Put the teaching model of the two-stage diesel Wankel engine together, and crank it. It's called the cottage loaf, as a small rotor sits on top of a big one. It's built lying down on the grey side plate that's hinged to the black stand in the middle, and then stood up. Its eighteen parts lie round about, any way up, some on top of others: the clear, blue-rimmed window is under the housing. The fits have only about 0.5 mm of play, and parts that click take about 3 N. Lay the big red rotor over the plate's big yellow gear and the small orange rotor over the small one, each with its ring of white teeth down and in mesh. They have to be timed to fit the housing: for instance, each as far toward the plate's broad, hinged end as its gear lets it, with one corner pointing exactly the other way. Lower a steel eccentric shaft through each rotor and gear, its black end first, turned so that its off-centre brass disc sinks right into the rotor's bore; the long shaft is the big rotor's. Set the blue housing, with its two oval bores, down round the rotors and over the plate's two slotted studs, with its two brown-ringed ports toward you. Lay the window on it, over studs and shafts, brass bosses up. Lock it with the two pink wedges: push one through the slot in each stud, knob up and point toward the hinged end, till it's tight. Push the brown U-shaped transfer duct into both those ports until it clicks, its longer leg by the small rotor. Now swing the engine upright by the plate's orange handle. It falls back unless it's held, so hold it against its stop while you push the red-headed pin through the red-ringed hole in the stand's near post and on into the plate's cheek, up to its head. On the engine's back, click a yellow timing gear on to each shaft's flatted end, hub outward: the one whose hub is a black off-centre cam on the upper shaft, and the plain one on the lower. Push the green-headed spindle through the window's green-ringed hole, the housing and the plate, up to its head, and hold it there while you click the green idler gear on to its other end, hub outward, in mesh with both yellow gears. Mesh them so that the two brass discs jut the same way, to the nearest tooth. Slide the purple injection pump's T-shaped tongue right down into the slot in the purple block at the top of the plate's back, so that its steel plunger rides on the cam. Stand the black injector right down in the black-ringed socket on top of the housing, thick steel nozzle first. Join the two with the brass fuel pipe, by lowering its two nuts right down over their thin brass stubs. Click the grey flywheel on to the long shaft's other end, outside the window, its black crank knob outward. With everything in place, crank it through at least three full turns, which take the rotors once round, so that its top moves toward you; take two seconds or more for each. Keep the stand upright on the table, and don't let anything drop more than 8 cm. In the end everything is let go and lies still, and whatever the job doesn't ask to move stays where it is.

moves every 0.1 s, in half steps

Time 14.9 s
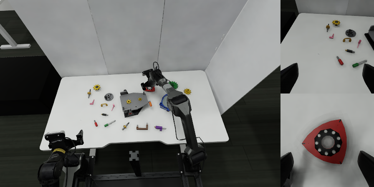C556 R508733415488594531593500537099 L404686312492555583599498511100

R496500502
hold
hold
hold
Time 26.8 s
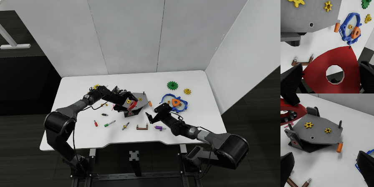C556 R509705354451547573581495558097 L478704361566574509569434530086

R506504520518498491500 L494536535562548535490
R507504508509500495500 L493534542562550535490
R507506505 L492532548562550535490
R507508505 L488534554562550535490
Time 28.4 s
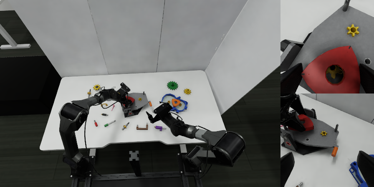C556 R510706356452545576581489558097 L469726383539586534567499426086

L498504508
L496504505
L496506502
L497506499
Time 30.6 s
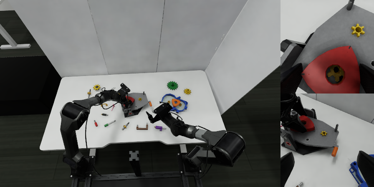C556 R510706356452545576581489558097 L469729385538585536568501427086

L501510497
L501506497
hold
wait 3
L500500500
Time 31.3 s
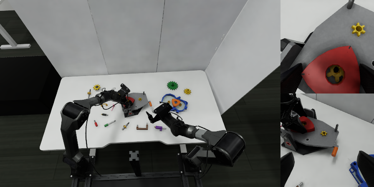C556 R510706356452545576581489558097 L469730384539585536568500427086

L500500500500500500514
L500500500500500500512
L500500500500500500510
hold
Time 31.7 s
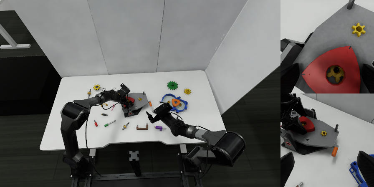C556 R510706356452545576581489558097 L469730385539585537568500427097

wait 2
R508510519493500488500 L491482491
R515522535489500476500 L483464482
R524534553483496464493 L472444470503496501500
R532542560477492458493 L465434460505494502500
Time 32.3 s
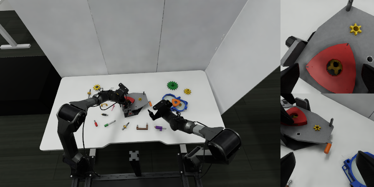C556 R513709361457553574580483558093 L467725383539584538569501428097

R549548566469488455493 L449432448513488502500
R559554568464482451500 L438432440519484501500
R576554561459474454494 L417434447530474497500
R588554555455468458500 L403434459541468496500
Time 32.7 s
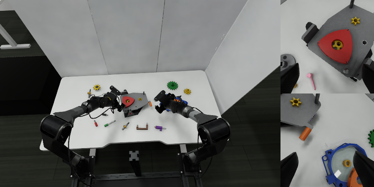C556 R526719374471578556568475569084 L455714372532579552577509437097

R597546541453462471494 L394438471550468487500
R603538531453462480500 L388442481554470482500
R599528515458460489500 L404454481549482478500
R560512502471472497500 L440466485533492482500
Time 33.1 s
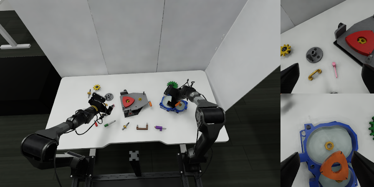C556 R544726381474592530552487585079 L436707368528560575587517454097

R556508495475474500500 L453474475530502479500
R555504493477474503500 L462482455524510480500
R563504491475472504500 L467490434519516481500
R542500489482478505500 L489498424510518485500
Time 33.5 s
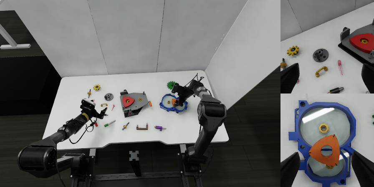C556 R553728381470594518543497590079 L428705362534548581588514455097

R515496490488486504500 L504504423506520490500
R499494494495492503500 L508502448503514494500
R493492495497494504500 L506498474503508496500
R493492495 L505496493
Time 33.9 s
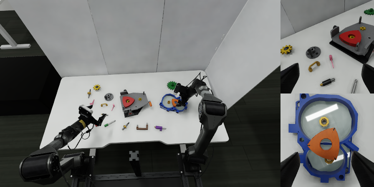C556 R556729380469594512539501592079 L428706352542545579584512448097

R493492495 L504496498
R492492498 L504496498
R496494500 L504496498
R496496502
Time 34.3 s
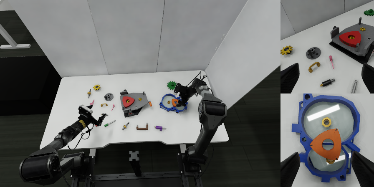C556 R556728380468594511537502593079 L428705352542544579584512448097

hold
hold
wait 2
R495516503
R490530503
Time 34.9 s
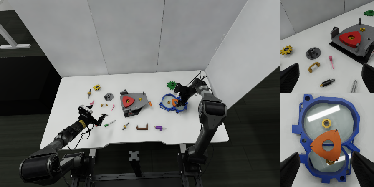C556 R555728380467594511537502593079 L428705352542544579585512448097

R489534506
R489536506501502497500
R491534505
R492530502
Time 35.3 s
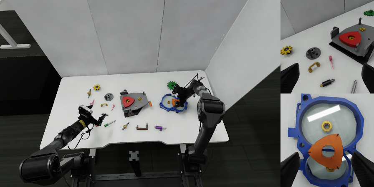C556 R553733381468594511537502593079 L428705352542544579585512448097

R494528501
R494526501
R496522500
R496522500
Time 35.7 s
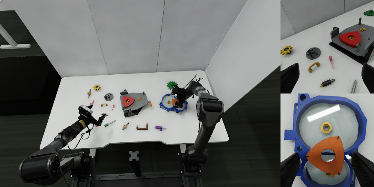C556 R553735381468594511538502593079 L428705352542544579585512448097

R495524498
R497520499
R496514497
R499510498502500499493
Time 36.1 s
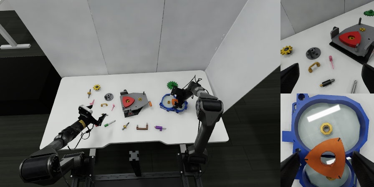C556 R552737381468594511538502593077 L428705352542544579585512448097

R499508498502502499493
R499508498
R501508497
R501506497
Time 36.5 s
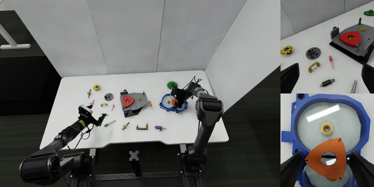C556 R552738381468594512538502592072 L428705352542544579585512448097

hold
R500500500500500500460
R500500500500500500460
R500500500500500500460
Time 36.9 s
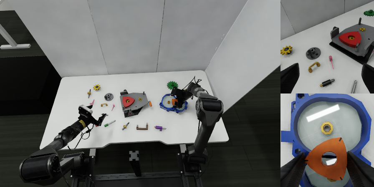C556 R552738381468594512538501592062 L428705352542544579585512448097

R500500500500500500460
R500500500500500500460
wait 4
R493480499
R486460499497500499490
R460444501496500497490
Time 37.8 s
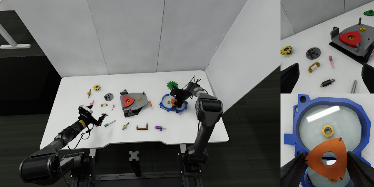C556 R550736381468594511539502592062 L428705352542544579585512448097

R439434501496498493490
R424442502496496493490
R420454500497496495490
R426464501
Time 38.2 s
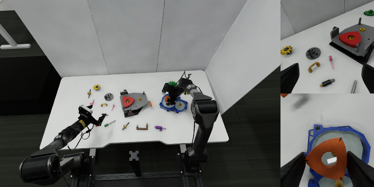C556 R539729381471595509536503593062 L428705352542544579585512448097

R424468502501496497490
R423470505
R425472504503496496490
R423476505502496499490
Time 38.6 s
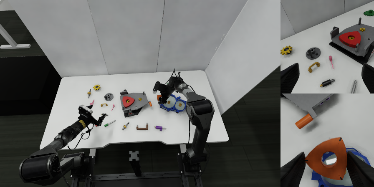C556 R525725382471595509534501594061 L428705352542544579585512448097

R420482504500494500490
R422486503
R420488504500496500490
R421490506501498502490
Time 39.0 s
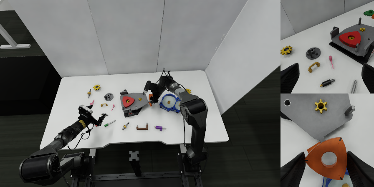C556 R509723382469595509531501595061 L428705352542544579585512448097

R423490510501498502490
R429496511501498502490
R439500513501500502490
R449502511
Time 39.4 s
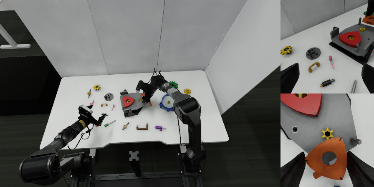C556 R498723384468594509529501596061 L428705352542544579585512448097

R460500510501500502490
R469504510
R478506510
R482508509
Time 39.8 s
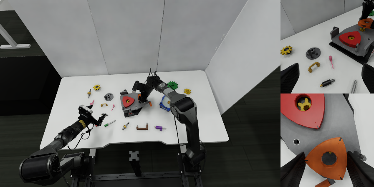C556 R491725384467594508529502596061 L428705352542544579585512448097

R486506508
R487504509503502501490
R488502511
R487502514
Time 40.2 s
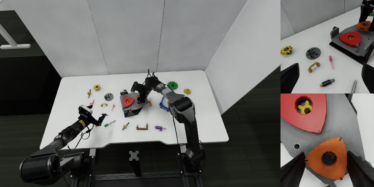C556 R490727384467594507529503596061 L428705352542544579585512448097

R487500514
R491496514
R495494512
R498492513
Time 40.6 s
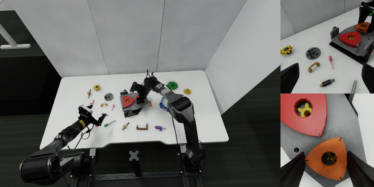C556 R488728385467594507529503596061 L428705352542544579585512448097

R499492512
R499492512
R499492512
R499494510
R499496507
hold
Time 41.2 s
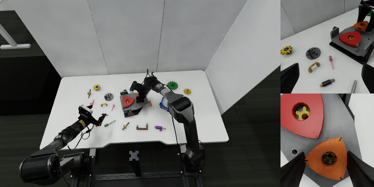C556 R488727386466594509530502595061 L428705352542544579585512448097

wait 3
R502500499
R501502497
R501508497
R501512497
R503512496
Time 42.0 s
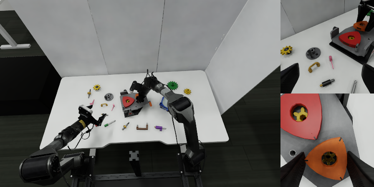C556 R488727387466594510530500595061 L428705352542544579585512448097

R503512494
R503510494
R503508494
R503508494
R503508494
R503508494
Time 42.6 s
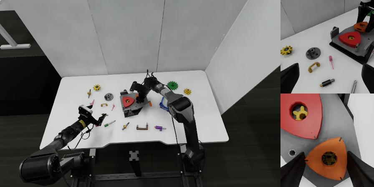C556 R488728386466594510530501595061 L428705352542544579585512448097

R503504496
hold
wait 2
R500504500
R500506500
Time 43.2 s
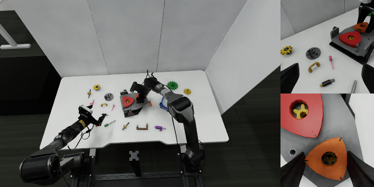C556 R488729386467594509530501595061 L428705352542544579585512448097

R498510501
R498512501
R498512501
R500512500
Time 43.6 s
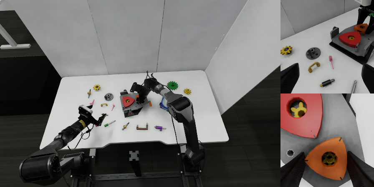C556 R488731386467594509530501595061 L428705352542544579585512448097

R500508500
R498504501
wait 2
R500500500
hold
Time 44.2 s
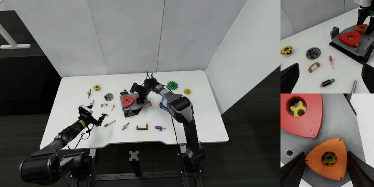C556 R488731386467594510530501595061 L428705352542544579585512448097

R500500500500500500514
R499500498500500500512
R500500500500500500509
hold
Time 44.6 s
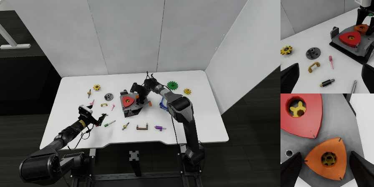C556 R488731386467594510530500595072 L428705352542544579585512448097

hold
hold
R506476494501502502500 L480498522499492503485
R513450491 L462496543501484506485
R511430478513514511500 L435494569499472512477
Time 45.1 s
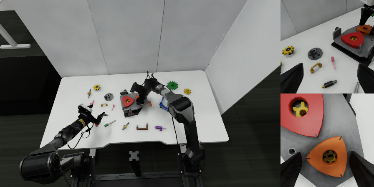C556 R489728385466594511530500595072 L426705355539544580586513451079

R507418467522524520500 L414494585500464516484
R507428458531536529500 L396502594493458517477
R504438457537542535500 L387508595489454517484
R513444448540542540500 L382522593482452517477
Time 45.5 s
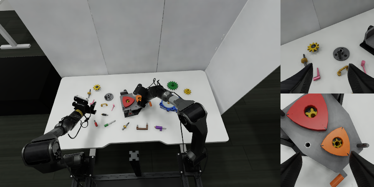C556 R491719377458585532548490587072 L412705371518549585593520469049

R525446446541542542500 L379532588476452515484
R543446441540542544500 L383550581467452511477
R555448438540540544500 L384564576461450507483
R564454441536536542500 L411582566452458496492
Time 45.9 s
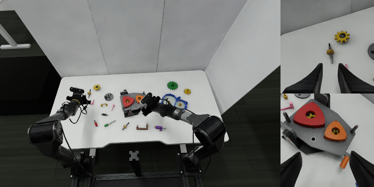C556 R499713365453566558569486571072 L394713385493563577597523491023

R564456445534530538500 L440594557449466485500
R558460451530522531500 L476592545453478475500
R554464457529518528500 L499584537458488473500
R532472476518512520500 L517568532467496472500
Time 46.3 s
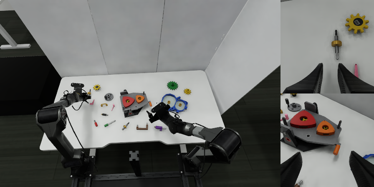C556 R509709356453549573579487559072 L391727394493581558599510498023

R513478491509506513500 L525556530473500471500
R500482500507502508500 L516534517485500481500
R498488501503500505500 L506518506492500489500
R498490501 L498506501
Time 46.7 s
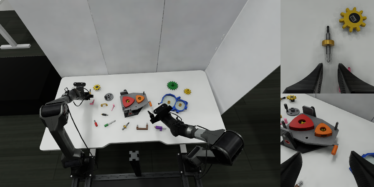C556 R510707356453546575581489558072 L394732396501586551600501498023

R497490499 L496502502
R497492499 L496502502
R497494499 L496502500
hold
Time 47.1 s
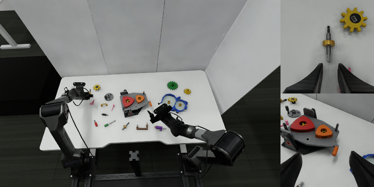C556 R510707356452545576581489558072 L393732397501587550600500498023

hold
hold
hold
hold
L500516509
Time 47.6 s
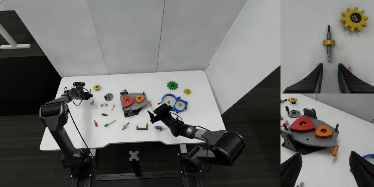C556 R510706356452544576581489558072 L393733397501587550600499498023

L501528518
L501530518
L500524521
L498516522505498504500
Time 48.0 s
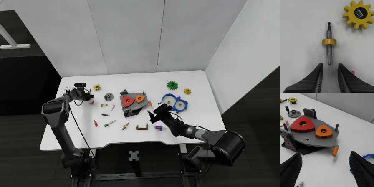C556 R510706356452544576581489558072 L393738398502588548600498498023

L498514522505498504500
L499512519505498504500
L502510517
L504506516
